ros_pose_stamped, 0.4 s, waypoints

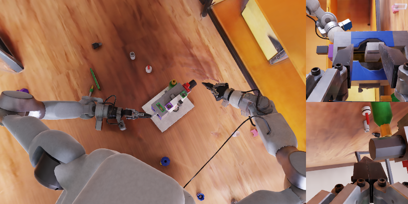R 540 -48 241, 13 86 -49, -97 21 11, 0. L 283 108 235, 37 -93 -3, -1 3 -100, 30. Camera 122 3 1427, 19 10 -98, 46 -89 0
right_pose: {position: {x: 0.5399, y: -0.0482, z: 0.2412}, orientation: {x: -0.519, y: 0.688, z: 0.353, w: 0.364}}
right_gripper: {position: 0.0000}
left_pose: {position: {x: 0.2833, y: 0.1080, z: 0.2348}, orientation: {x: -0.136, y: 0.704, z: -0.685, w: 0.132}}
left_gripper: {position: 0.0301}

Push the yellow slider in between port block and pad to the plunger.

right_pose: {position: {x: 0.5400, y: -0.0481, z: 0.2413}, orientation: {x: -0.519, y: 0.689, z: 0.353, w: 0.364}}
left_pose: {position: {x: 0.2888, y: 0.1012, z: 0.2365}, orientation: {x: -0.135, y: 0.702, z: -0.687, w: 0.131}}
left_gripper: {position: 0.0295}
